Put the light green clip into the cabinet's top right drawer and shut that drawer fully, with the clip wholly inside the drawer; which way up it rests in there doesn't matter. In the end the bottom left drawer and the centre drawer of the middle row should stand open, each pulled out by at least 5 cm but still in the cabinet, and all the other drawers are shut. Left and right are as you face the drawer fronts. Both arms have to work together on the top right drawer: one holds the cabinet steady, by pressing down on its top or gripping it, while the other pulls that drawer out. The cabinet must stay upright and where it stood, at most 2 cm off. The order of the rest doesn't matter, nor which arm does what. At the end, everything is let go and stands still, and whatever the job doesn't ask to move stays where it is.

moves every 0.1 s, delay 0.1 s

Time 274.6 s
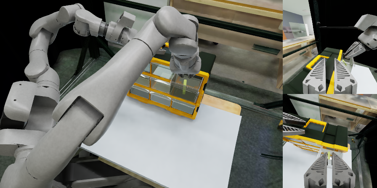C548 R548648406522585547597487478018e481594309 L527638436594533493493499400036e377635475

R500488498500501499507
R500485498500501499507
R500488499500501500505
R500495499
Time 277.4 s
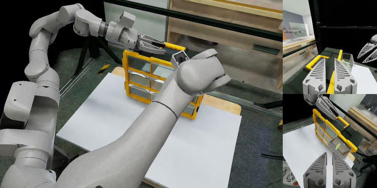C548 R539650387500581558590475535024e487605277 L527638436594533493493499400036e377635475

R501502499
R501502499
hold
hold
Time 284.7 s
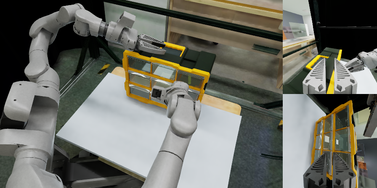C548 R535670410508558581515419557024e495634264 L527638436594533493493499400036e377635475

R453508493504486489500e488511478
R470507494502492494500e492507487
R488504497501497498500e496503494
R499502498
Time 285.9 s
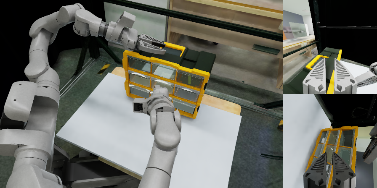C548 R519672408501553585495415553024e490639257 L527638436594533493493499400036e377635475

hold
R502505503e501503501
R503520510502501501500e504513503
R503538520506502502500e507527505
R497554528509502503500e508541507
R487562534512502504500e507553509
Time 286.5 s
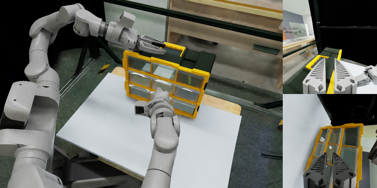C548 R521680413503548588495412548024e492645258 L527638436594533493493499400036e377635475

R474560536515501505500e503561510
R460551535518499505500e498564510
R451536531520499504500e492564509
R446520525520499504500e487560508
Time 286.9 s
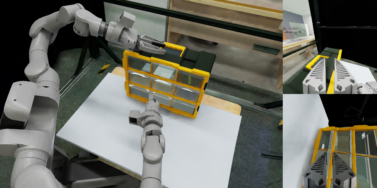C548 R512699427503526596496404526024e492667261 L527638436594533493493499400036e377635475

R448506518519499504500e484552506
R457499510516500504500e485540505
R472498505510500503500e489525503
R488499502504500502500e495511501
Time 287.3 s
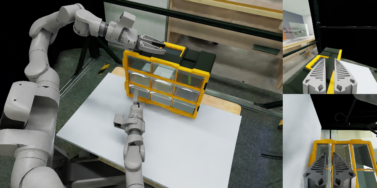C548 R495701433502502600499400502024e488684263 L527638436594533493493499400036e377635475

R497500501
hold
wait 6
R501499502
R503499504
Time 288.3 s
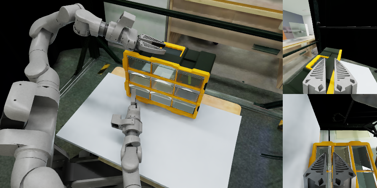C548 R493701434502500600500400500024e487687264 L527638436594533493493499400036e377635475

R505500505
R505501505
R503501504
R503501503
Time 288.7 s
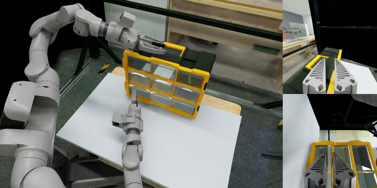C548 R494700435502500600500400500024e488687265 L527638436594533493493499400036e377635475

R503501503
R503501503
R502501504
R502501504
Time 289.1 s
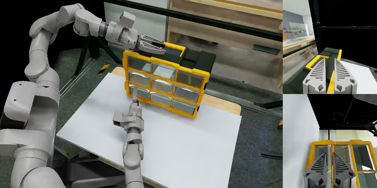C548 R495700437502500600500400500024e488687266 L527638436594533493493499400036e377635475

R502500503
R502500502
R502501503
R502501504
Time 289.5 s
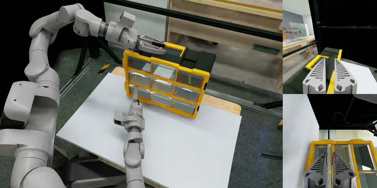C548 R496700438502500600500400500024e489687268 L527638436594533493493499400036e377635475

R502501504
R502501503
hold
hold
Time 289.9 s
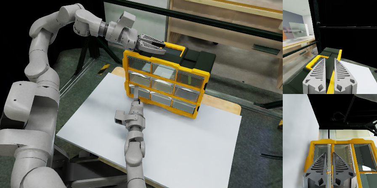C548 R496700439502500600500400500024e489687269 L527638436594533493493499400036e377635475

R500500500500500499475
R500500500500500499475
R500499500501500500489
R500499500501500500489
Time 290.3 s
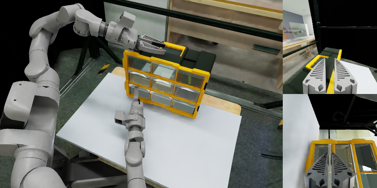C548 R496701439502500600500400500011e489687269 L527638436594533493493499400036e377635475

R500498500501500500489
hold
hold
hold
hold
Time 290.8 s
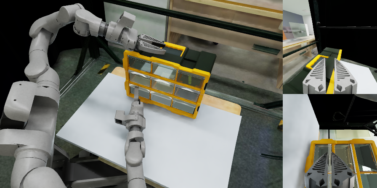C548 R497701439502500600500400500011e489687269 L527638436594533493493499400036e377635475

hold
R497500495
R495500490
R494500487
R494499486
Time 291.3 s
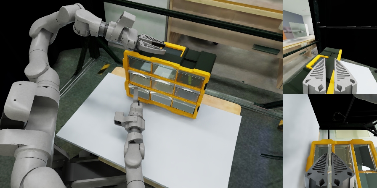C548 R495701437502499600500400499011e488687267 L527638436594533493493499400036e377635475

R494499486
R494500486
R494500486
R494500486
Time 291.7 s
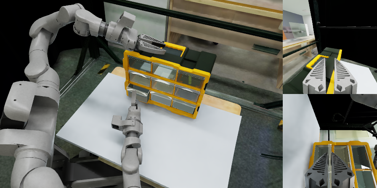C548 R493701432502499600500400499011e486686262 L527638436594533493493499400036e377635475

R493500486
R493500486
R496500491
R496500492
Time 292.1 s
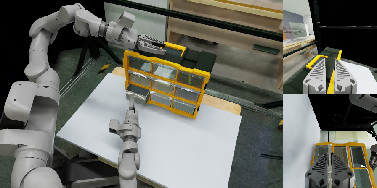C548 R491701427502499600500400499011e483685257 L527638436594533493493499400036e377635475

R495500491
R495500491
R497500495499499500516
R498500499499499500516
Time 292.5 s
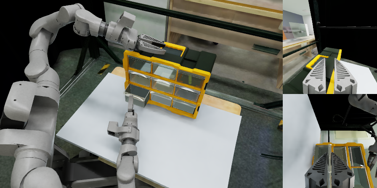C548 R490701424502499600500400499011e481685254 L527638436594533493493499400036e377635475

R498501500499499500514
R499503500
R500503500
R500503500
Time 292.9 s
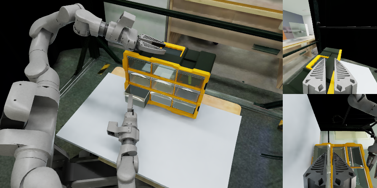C548 R489700423502499600499400499024e481684254 L527638436594533493493499400036e377635475

R501503500
R499502496
R497501493
R496501492
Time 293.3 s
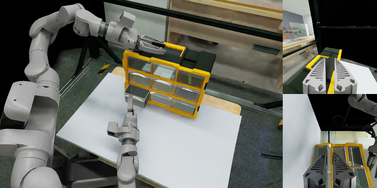C548 R489700423502500600500400500024e480684253 L527638436594533493493499400036e377635475

R496501494
R496497492
R494493490
R495490491
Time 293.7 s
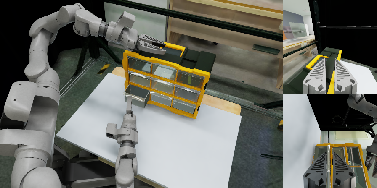C548 R488699420502500600500400500024e478683251 L527638436594533493493499400036e377635475

R496489493
R497490495
R499494497
R500498499
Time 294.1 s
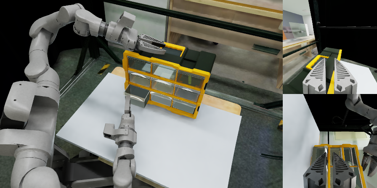C548 R486695417501500600500400500024e477681248 L527638436594533493493499400036e377635475

hold
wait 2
R511495502500502500500e503497501
R538482506500507500500e512489506
R569467510500513499500e521478511
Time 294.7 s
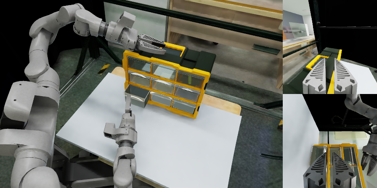C548 R490694418503500600501400500024e478679248 L527638436594533493493499400036e377635475

R583457510500516498500e526470514
R575456508500515498500e523469514
R551467504500510498500e516477510
R523484502500504498500e507489505
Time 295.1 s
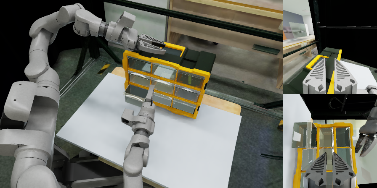C548 R517679421522500598501400500024e486670253 L527638436594533493493499400036e377635475

R508495500
R503500500
R502500500
R502500500
R502500500
R502500500
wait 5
R502501502
R503501504
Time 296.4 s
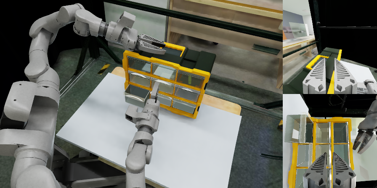C548 R521677421524500597500400500024e487668254 L527638436594533493493499400036e377635475

R503500505
R502500505
R501501504
R501502503
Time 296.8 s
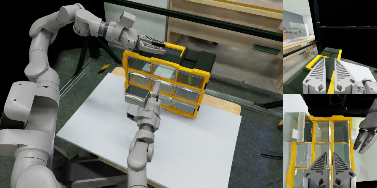C548 R522676423524500597499400500024e489668256 L527638436594533493493499400036e377635475

R502502503
R502501504
R501501504500501501500
R501502504
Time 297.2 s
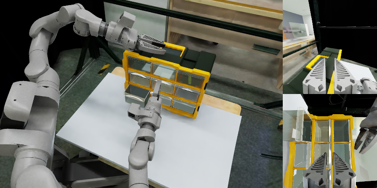C548 R524676424525500597499400500024e490668257 L527638436594533493493499400036e377635475

R499503504
R499503503
R501503502
R501503503
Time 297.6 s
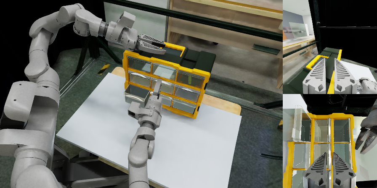C548 R524676425525500597499400500024e491668258 L527638436594533493493499400036e377635475

R500503504
R500502504
R500502502
R499503500
